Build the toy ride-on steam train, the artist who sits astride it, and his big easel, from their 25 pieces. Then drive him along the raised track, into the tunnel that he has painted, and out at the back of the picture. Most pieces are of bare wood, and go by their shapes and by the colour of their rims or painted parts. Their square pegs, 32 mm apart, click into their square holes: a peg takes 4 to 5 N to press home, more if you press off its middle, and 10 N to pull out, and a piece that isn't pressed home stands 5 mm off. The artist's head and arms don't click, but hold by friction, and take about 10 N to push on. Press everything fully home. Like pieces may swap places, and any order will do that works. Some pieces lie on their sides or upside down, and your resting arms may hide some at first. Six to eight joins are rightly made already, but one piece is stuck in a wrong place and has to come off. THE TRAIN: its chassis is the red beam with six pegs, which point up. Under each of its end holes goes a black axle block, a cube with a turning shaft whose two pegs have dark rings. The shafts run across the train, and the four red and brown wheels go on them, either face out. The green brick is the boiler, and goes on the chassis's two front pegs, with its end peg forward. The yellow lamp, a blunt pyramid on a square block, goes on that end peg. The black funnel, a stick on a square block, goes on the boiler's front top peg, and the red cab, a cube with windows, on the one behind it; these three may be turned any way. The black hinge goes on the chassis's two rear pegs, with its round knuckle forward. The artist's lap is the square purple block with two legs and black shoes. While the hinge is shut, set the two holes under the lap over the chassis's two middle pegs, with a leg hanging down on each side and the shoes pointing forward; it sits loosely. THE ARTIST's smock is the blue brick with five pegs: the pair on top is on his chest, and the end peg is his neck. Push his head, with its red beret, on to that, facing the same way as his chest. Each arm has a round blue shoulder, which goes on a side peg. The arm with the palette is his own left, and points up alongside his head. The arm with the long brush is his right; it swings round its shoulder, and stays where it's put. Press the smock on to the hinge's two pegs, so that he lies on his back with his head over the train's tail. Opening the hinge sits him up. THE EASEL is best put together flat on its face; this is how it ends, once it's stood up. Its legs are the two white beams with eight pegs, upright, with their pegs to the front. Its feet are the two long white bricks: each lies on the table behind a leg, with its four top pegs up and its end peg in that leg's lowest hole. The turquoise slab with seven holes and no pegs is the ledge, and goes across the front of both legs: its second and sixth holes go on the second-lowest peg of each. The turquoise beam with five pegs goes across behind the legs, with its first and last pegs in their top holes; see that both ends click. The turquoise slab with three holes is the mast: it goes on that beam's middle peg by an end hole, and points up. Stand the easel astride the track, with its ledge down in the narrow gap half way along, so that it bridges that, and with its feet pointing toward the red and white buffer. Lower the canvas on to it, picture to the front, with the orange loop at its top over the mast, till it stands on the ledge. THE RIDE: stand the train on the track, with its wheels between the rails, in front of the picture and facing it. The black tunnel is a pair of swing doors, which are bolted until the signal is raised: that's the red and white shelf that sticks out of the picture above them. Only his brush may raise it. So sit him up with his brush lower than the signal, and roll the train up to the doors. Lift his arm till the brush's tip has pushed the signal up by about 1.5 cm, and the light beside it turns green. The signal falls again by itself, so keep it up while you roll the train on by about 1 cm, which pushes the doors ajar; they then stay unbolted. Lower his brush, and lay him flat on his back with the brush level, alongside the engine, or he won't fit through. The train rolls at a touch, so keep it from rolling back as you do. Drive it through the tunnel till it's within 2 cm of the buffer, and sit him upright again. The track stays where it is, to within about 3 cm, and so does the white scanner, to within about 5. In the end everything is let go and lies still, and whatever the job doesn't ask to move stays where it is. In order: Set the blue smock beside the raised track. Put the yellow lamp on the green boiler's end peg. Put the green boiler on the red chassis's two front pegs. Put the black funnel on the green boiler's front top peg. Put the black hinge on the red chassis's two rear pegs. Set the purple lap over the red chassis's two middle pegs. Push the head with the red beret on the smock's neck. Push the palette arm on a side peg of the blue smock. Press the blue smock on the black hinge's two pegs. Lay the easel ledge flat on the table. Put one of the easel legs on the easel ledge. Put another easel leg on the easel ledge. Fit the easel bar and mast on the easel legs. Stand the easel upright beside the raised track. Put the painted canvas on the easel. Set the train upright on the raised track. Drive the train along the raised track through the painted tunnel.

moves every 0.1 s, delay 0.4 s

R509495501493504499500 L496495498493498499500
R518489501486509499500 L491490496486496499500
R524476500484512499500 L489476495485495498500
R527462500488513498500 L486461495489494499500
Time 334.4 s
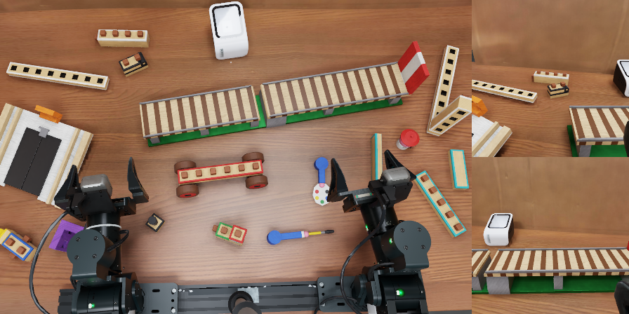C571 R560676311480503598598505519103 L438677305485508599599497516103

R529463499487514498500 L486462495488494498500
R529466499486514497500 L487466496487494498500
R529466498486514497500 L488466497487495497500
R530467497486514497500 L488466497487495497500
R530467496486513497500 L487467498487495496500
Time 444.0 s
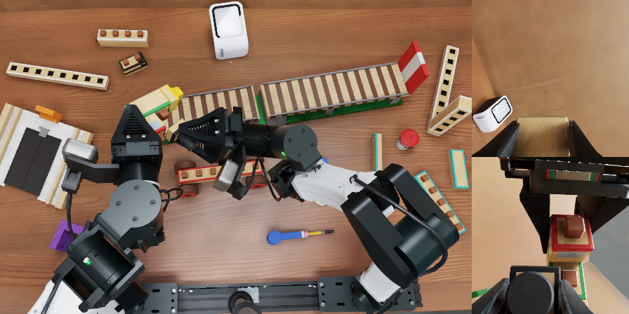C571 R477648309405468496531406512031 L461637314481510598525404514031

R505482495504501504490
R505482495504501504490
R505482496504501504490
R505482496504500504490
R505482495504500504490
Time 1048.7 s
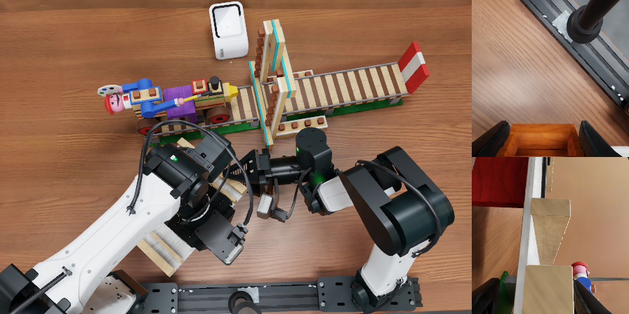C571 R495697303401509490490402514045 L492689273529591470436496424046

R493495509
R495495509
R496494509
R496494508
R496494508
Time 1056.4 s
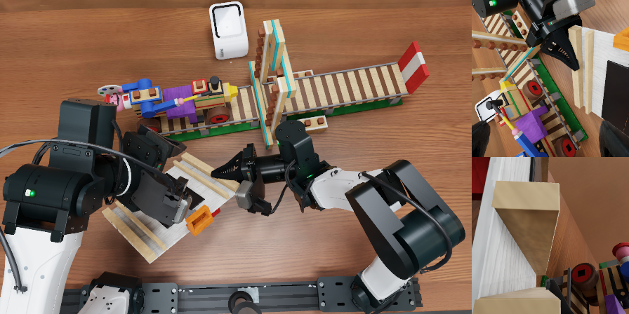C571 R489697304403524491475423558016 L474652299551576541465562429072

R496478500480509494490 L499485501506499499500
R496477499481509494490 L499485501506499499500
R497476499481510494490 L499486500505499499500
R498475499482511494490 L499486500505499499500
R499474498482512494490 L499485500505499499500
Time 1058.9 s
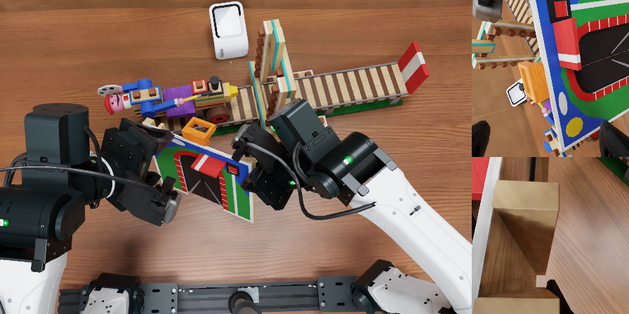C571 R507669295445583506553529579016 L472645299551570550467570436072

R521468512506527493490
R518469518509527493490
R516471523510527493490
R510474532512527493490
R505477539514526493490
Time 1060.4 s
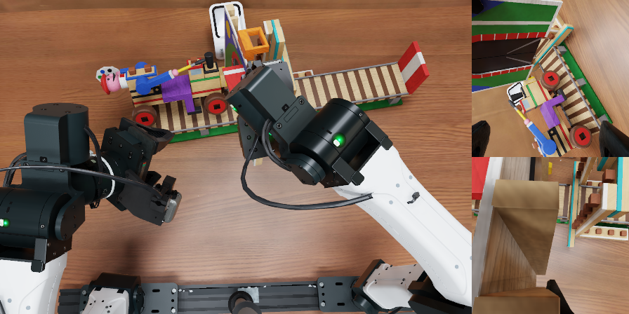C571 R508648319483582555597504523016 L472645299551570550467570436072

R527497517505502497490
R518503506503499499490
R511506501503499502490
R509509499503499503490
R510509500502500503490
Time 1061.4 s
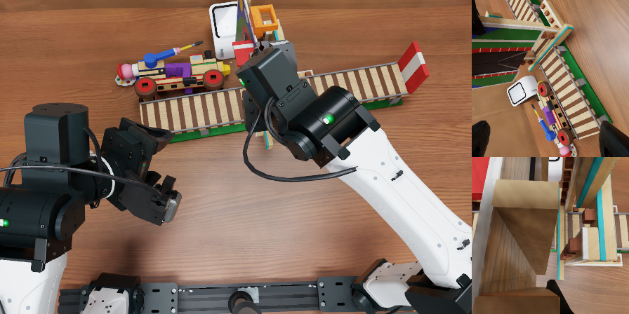C571 R513655330484579560598506518016 L472645299551570550467570436072

R508500500503500501490
R507498500503500500490
R506495500504500500490
R506494500504500500490
R506493500504501500490
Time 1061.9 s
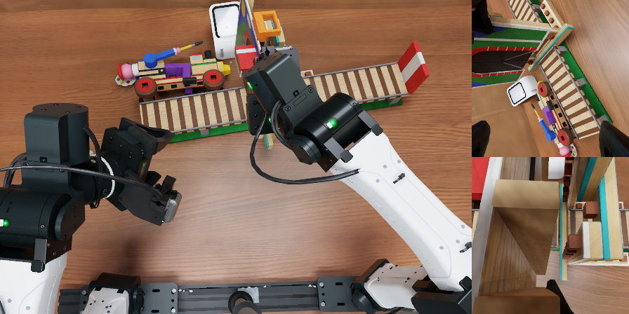C571 R514658330482578559598509518016 L472645299551570550467570436072

R507494500504501500490
R507494500504501500490
R507494500504501500490
R506493501504501500490
R506494501504501500490
R506494501503501499490
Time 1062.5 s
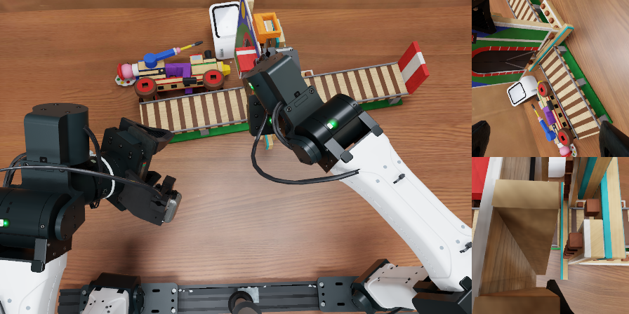C571 R514658330481578559598509519016 L472645299551570550467570436072

R506496501503501499490
R506497501
R506497501
R506496501
R505496502503501499490
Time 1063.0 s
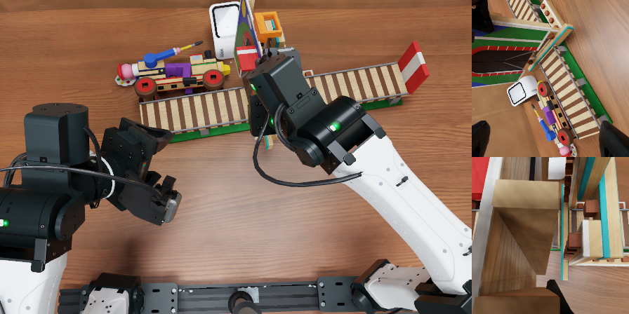C571 R514658330481578560598510519016 L472645299551570550467570436072

R505496502503501499490
R505496502503501499490
R505496502503501499490
R505496502
R506497501
R505498501
R503499501
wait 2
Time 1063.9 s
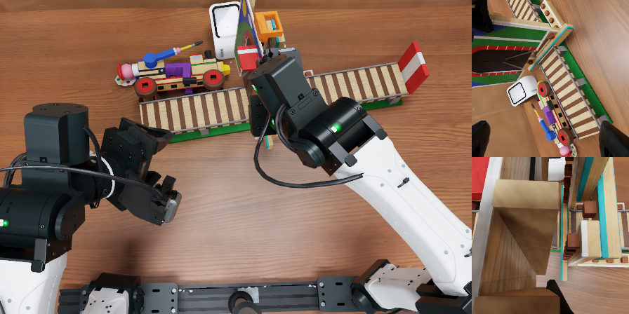C571 R515657330481577561598510519016 L472645299551570550467570436072

hold
R502505501
R504509502
R506513501
R506513501499500501490
R503508499
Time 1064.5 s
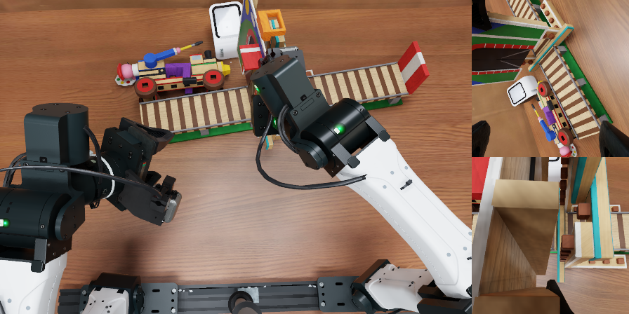C571 R515657330481576562598509518016 L472645299551570550467570436072

R501505498
R500505498499499502490
R500506498498499503490
R500507498498499503490
R500508497498499502490
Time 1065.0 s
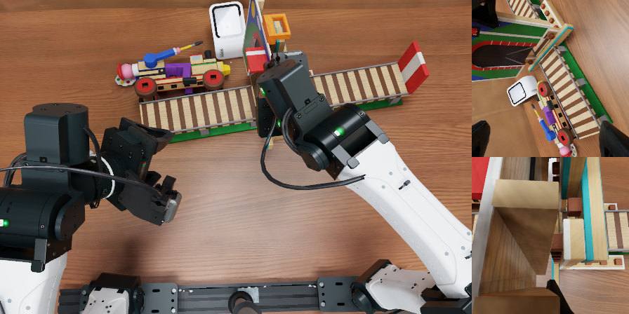C571 R518661332482576563598509517016 L472645299551570550467570436072

R499509496
R498509495
R498509495
R498507495
R498506496
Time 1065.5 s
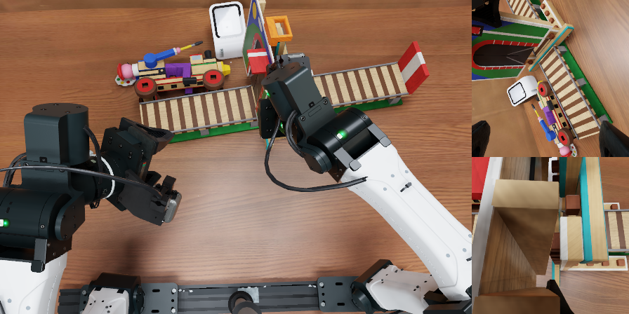C571 R518663332481575563598510518016 L472645299551570550467570436072

R497505496
R498505496
R498505496
R498505496
R497505496
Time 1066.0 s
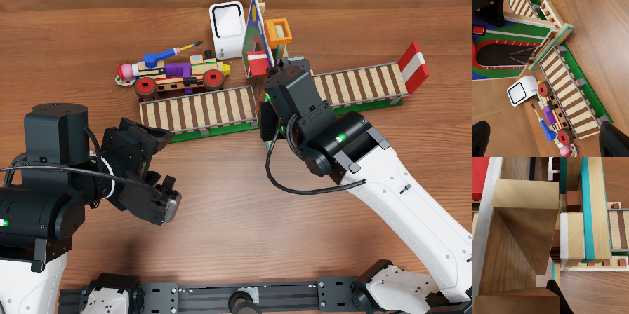C571 R518664331480575563598511518016 L472645299551570550467570436072

R498505496
R498505496
R498505496
R498505496
R498505497
R498505497
R499505497
R498505497
R498504497
R498505497
R499504497
R499505497
R499505497
R499505497
R498504497
R498505497
R498504497
R499504497
R497506495497499501490
R496508493496498501490
R495509493496498501490
R494511492495497501490
R493513490494496500490
R492514489494496500490
R492514489494496500490
R493514490494496500490
R493513490494496500490
R493513490494496500490
R493513490494496500490
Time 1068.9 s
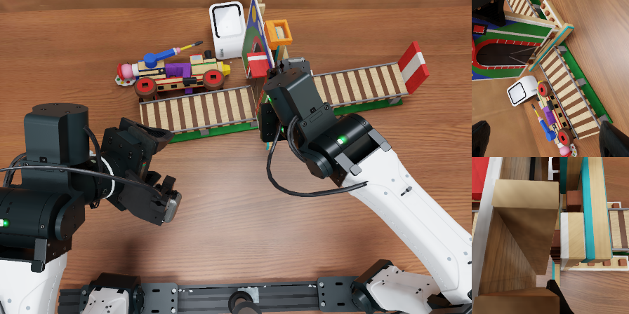C571 R518664331480575563598511518016 L472645299551570550467570436072

R493513490494496500490
R493513490494496500490
R493513491494496500490
R493512491494496500490
R491513489494495500490
R489513488493494501490
R488513486493492501490
R487513484493491501490
R487513484493491501490
R486513485492492501490
R486513485492492501490
R486513485492492501490
R487513486492492501490
R487513486492492501490
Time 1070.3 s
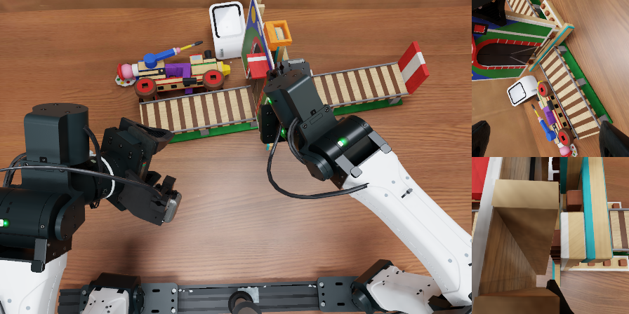C571 R518664331480574564598511519016 L472645299551570550467570436072

R487513486492492502490
R487513486492492502490
R487513485492492501490
R487513486492492501490
R487513486492492502490
R487513486492492502490
R487513485492492501490
R486513484492491501490
R484513483492490502490
R483514481491489502490
R482514480491488502490
R482514480491488502490
R483514480491488502490
R483514480491488502490
R482514480491489502490
R482514480491489502490
R482514480491489502490
R482514480491489502490
R482514480491489502490
R487507485493492501490
R491500490496494501490
R495493494498497501490
R499487499500500500490
R493480497499499499490
R488475497498499498490
R487478501
R489484506
R492486508504501502490
R494486509504501501490
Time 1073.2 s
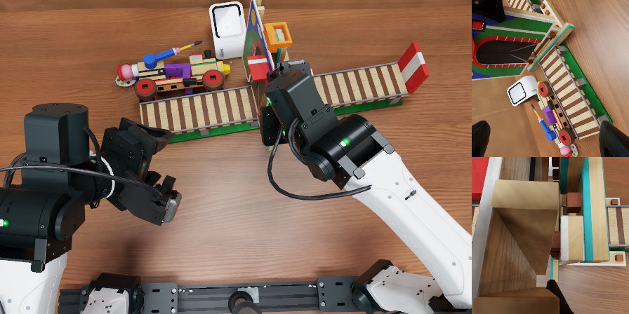C571 R518662327481578560598508520016 L472645299551570550467570436072

R494486509504501501490
R494486509504501501490
R494486509504501501490
R495486510504501501490
R495486510504501501490
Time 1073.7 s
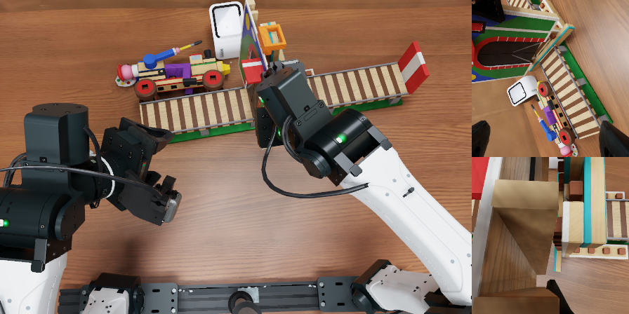C571 R517661326481579558597508521016 L472645299551570550467570436072

R495486510504501501490
R495486510504501501490
R495486510504501502490
R495486510504501502490
R495486510504501502490
R495486510504501501490
R495486510504501501490
R495486510504501502490
R495487510504501502490
R495487510504501502490
R495487510504501502490
R495487510504501502490
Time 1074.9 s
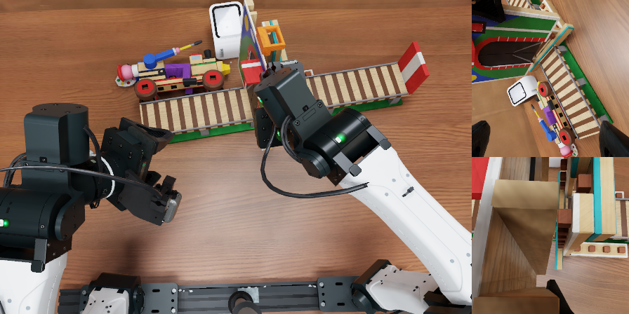C571 R517661326481579558597508521016 L472645299551570550467570436072

R495487510504501502490
R496487510504501501490
R498489508504501501490
R500493505503501500490
R501495504503501500490
R501494505503502500490
R502494506503502500490
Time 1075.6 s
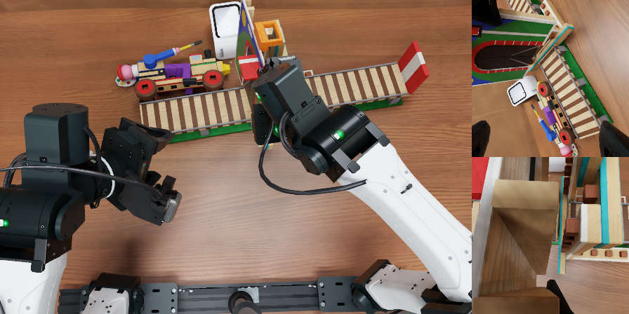C571 R515659328480578559597509522016 L472645299551570550467570436072

R502493506504502500490
R502493507504502499490
R502494505503502499490
R502496503502501499490
R502497503
R502497503
R502497503
R502497503
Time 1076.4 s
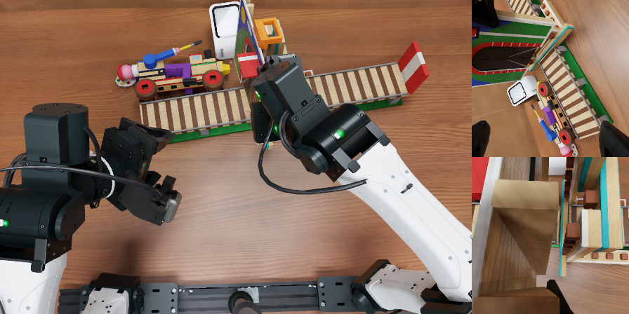C571 R515659328480578559597509521016 L472645299551570550467570436072

R502497503
R502497503
R502497503
R501497502
R501498502
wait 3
R501502504501501500490
R503504507502502500490
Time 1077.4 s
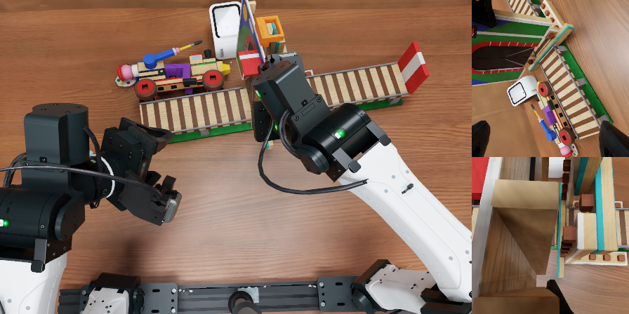C571 R515658328481577561597508521016 L472645299551570550467570436072

R505509506501502501490
R508515503
R510520499497501500490
R510520496496501500490
R507516495497500501490
R506514494
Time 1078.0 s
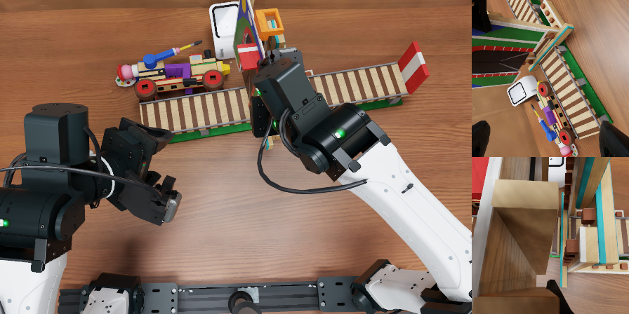C571 R515657331479574564597510520016 L472645299551570550467570436072

R505513493
R505512491
R505510491
R505510490
R505509491
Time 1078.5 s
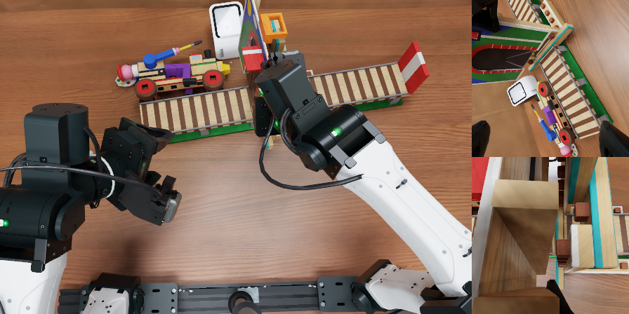C571 R516662332481575563598510518016 L472645299551570550467570436072

R505508491
R504508491
R504508491
R505508491
R505508492
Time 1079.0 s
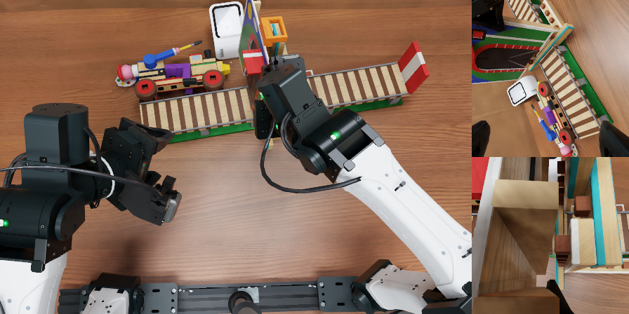C571 R516664332480575564598511518016 L472645299551570550467570436072

R505508491
R504508491
R504508491
R505508492
R505508492
R505508491
R504508491
R504508491
R504508492
R505508492
R505508492
R504508491
R504508491
R504508491
R505508492
R505508492
R503507493
R503507493
R503507493
R504509493497500500490
R506511493496501500490
R507514493495501500490
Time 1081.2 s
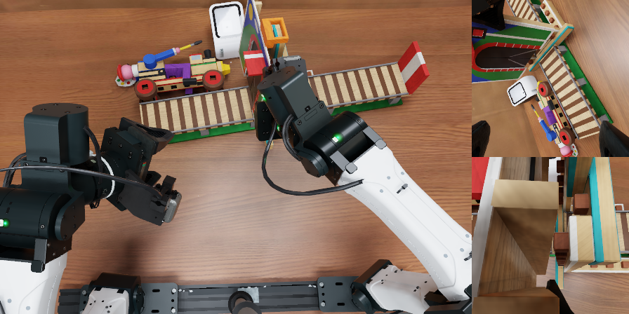C571 R517664331480574564598511518016 L472645299551570550467570436072

R509516493494502499490
R508515493494502499490
R506513493495501500490
R505512493495501500490
R505512493495501500490
R505512493495501500490
R505512493495501500490
R505512493495501500490
R505512493495501500490
R504512495496501499490
R503512496496501499490
R504512496496501499490
R504512496496501499490
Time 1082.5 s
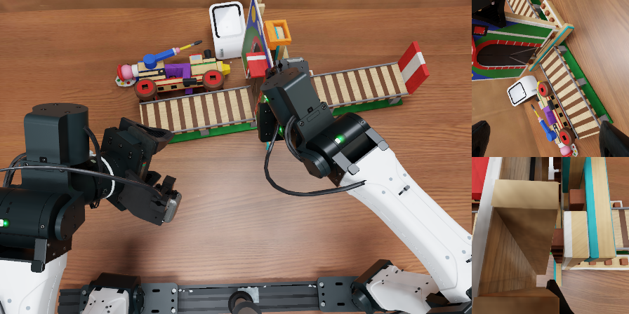C571 R518664331480575563598511517016 L472645299551570550467570436072

R504512496496501499490
R503512496496501499490
R503512496496501498490
R503511497496501499490
R503511497496501499490
R502511497496501499490
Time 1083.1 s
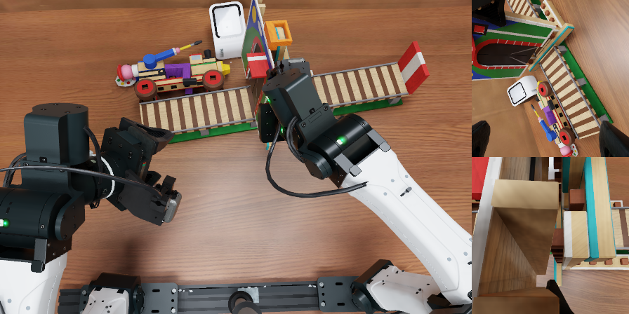C571 R518664331479575563598512518016 L472645299551570550467570436072

R503511497496501498490
R503511497496502498490
R503510497496501499490
R502510497496501499490
R502511497496501499490
R503510497496501498490
R503511497496502498490
R502511496496501499490
R501512494495500499490
R501513492495499499490
R501514491494499499490
R501514491494499498490
R501514492494499498490
R501514492494499498490
R501514492494499498490
R501514492494499498490
R501514492494499498490
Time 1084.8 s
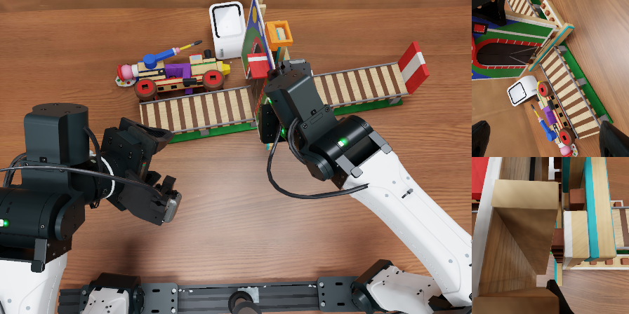C571 R518664330479574563598513518016 L472645299551570550467570436072

R500513493495499498490
R500513493495499498490
R499514491494498499490
R498514490494497499490
R497514489494497499490
R496515488494496499490
R496515488494496499490
R497515489494496499490
R497515490494497498490
R497514491494497498490
R497514492494497498490
R498514492494497498490
R497514492494497498490
R497514491494497498490
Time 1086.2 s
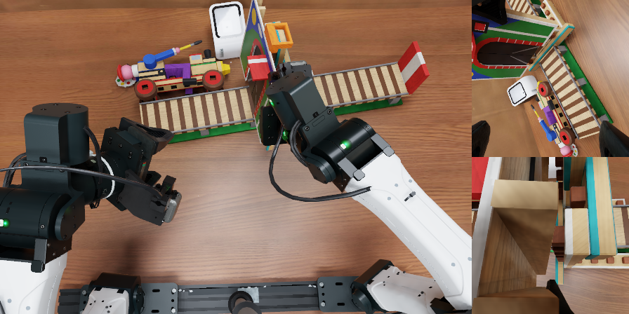C571 R518664329478575563597513519016 L472645299551570550467570436072

R497507493496498499490
R498500496497499499490
R499493498499499499490
R499486500500500500490
R494476505503501498490
R489471506503500496490
R490474510505501497490
R492478512507501498490
R494479512508501499490
R494479512509501500490
R495479511509501500490
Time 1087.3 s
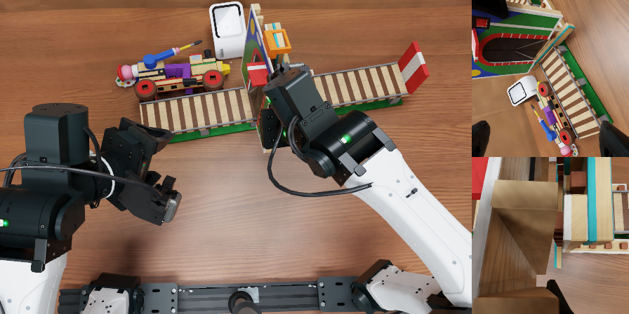C571 R518664326481581555598510519016 L472645299551570550467570436072

R495480511509501500490
R495480511509501500490
R495480511509501500490
R495480511509501500490
R495480511509501500490
R496480511508501500490
R497480511508500500490
R498484508506500501490
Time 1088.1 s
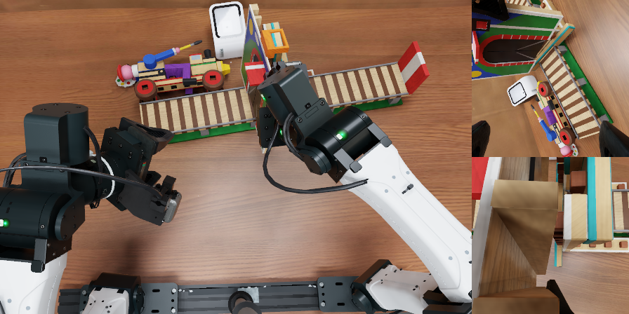C571 R518663326481581555598510518016 L472645299551570550467570436072

R498490505504499501490
R497494502
R496495501
R496495501
R496495501
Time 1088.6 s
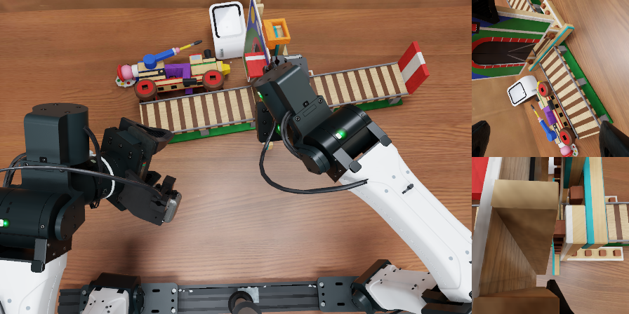C571 R518660328484578560598508516016 L472645299551570550467570436072

R496495501
R496495501
R496496500
R497496500
R497497500
R497497499
R497498499
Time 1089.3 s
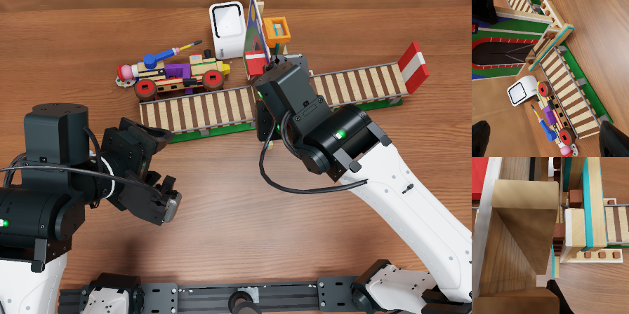C571 R517659329483577561598508517016 L472645299551570550467570436072

R498498499
R497500502501499501490
R496503504502499501490
R499507503501499502490
R503513499
R506519496497499500490
R507518494496499500490
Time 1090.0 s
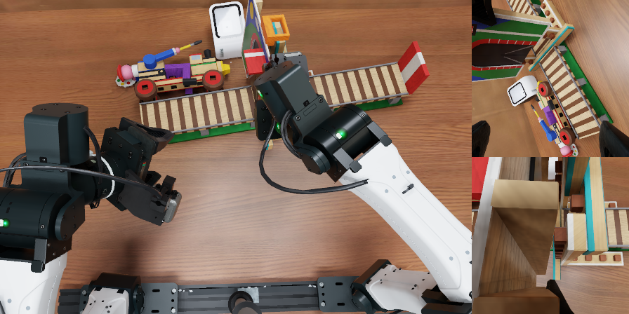C571 R516658330482575563598509518016 L472645299551570550467570436072

R507514495497499501490
R507511495
R506511494
R505513493
R505514492
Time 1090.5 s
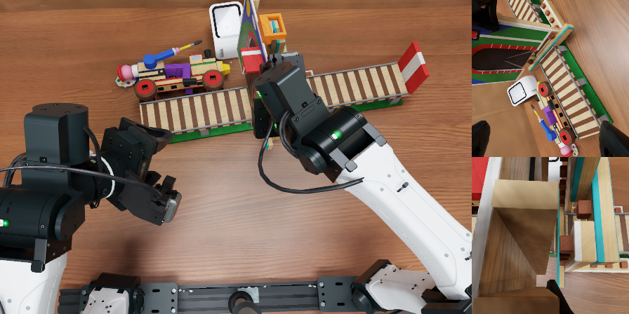C571 R516661331480575563598510518016 L472645299551570550467570436072

R505514492
R505511492
R504508493
R504508493
R504508493
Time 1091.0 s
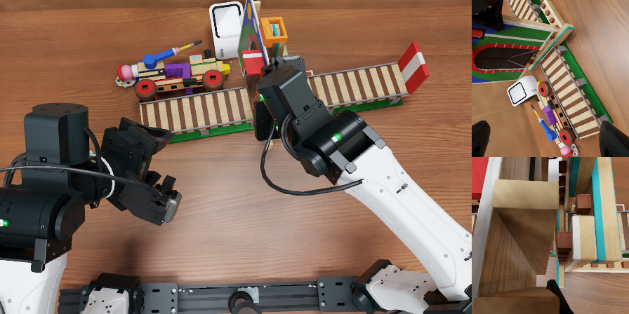C571 R516663331480575564598511518016 L472645299551570550467570436072

R504508494
R504508494
R504508494
R504508493
R504508493
R503508494
R503507495
R503507495
R503507495
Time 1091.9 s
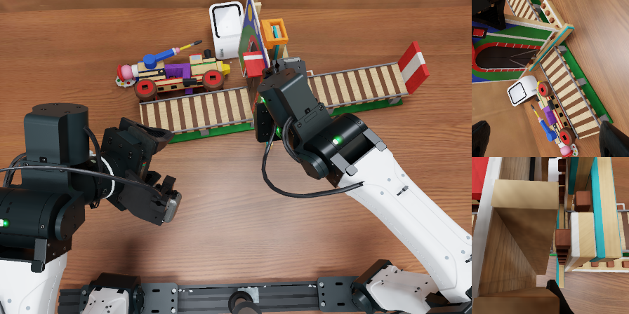C571 R517664331480574564598511518016 L472645299551570550467570436072

R502507495
R503507495
R502507495
R502507496
R502507496
R501507496
R502507496
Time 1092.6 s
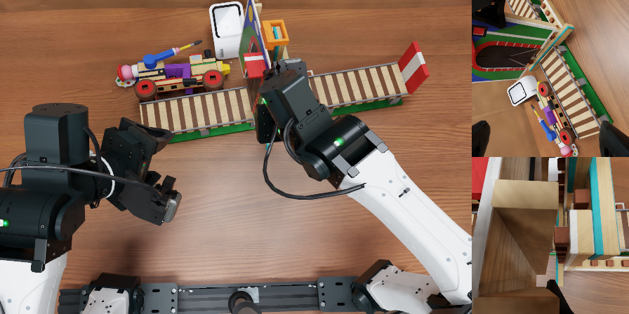C571 R517664330479574564598511519016 L472645299551570550467570436072

R501507496
R501507496
R501507496
R502507496
R501507496
R501507497
R501507497
R501507497
R503509498497501500490
R505511498496502500490
R506513499495503499490
R508515500495504499490
R507515499495503499490
R505513500496503499490
R505513499496503499490
R505513499496503499490
R505513499496503499490
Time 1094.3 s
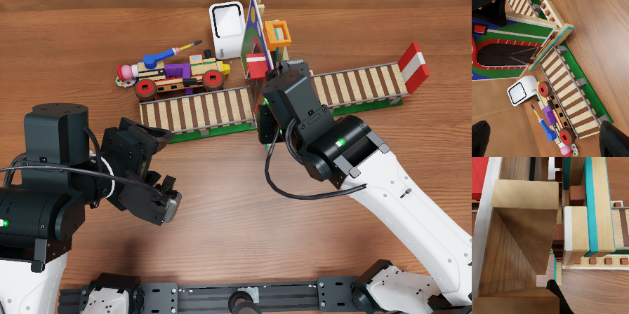C571 R518664330480575564598511518016 L472645299551570550467570436072

R505513499496503499490
R505513499496503499490
R505513499496503498490
R505512499496503498490
R505512499496503498490
R505512499496503498490
R505512499496503498490
R505512499496503498490
R505511500496503499490
R505511500496503499490
R505512500496503498490
R506512500496503498490
R507509501497504497490
R507505502499504497490
